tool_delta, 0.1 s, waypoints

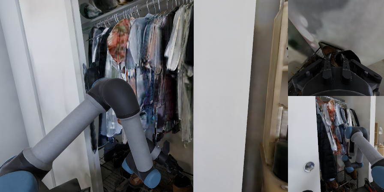R 164 550 667, 77 63 -14, -19 0 -98, 32. Camera 496, -1 18 98, 100 6 0

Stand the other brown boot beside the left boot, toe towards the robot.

R492501517497496503501
